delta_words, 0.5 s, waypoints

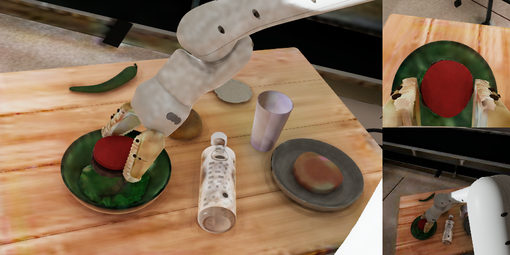R -45 626 603, -54 79 -29, -48 0 88, 92. Camera 704, 9 67 74, 99 -13 0

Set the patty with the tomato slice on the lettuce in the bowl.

R down 34 close 3
